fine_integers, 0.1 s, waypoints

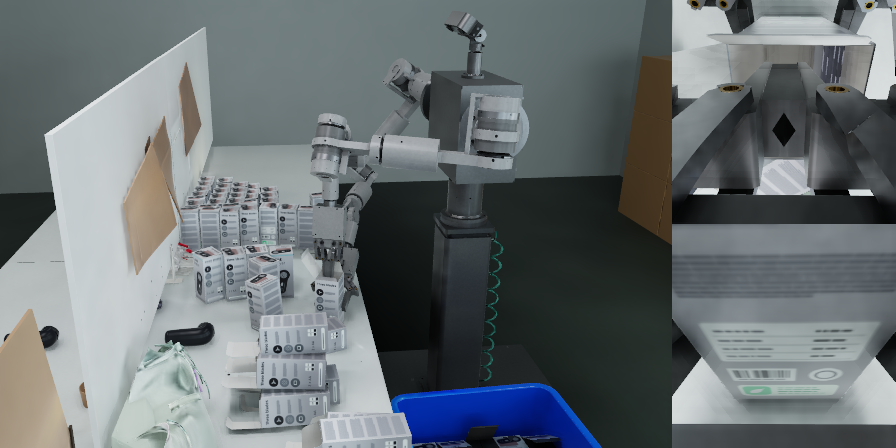R 352 75 52, 29 79 -53, 94 -35 -1, 69. L 357 68 155, 3 9 -100, -94 34 0, 0. Camera 502 1778 935, -9 -94 -34, -100 10 0
35207,7535,5226,-19326,-13373,-10587,6893,35693,6778,15531,-17566,25065,825,0

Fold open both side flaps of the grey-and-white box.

35162,7554,5219,-19332,-13333,-10706,6471,35946,7267,16334,-17639,25028,907,0
